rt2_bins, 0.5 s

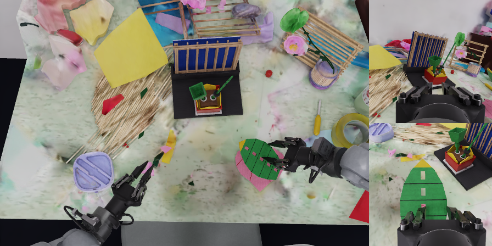R 369 -231 117, 33 53 -78, 85 -53 0, 43. L 358 110 154, 74 -63 -22, -58 -77 26, 21. Camera 124 37 1326, 28 -3 -96, -11 -99 0

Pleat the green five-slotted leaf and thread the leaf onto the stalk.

0 138 177 141 166 120 101 168 95 80 129 96 143 126 192
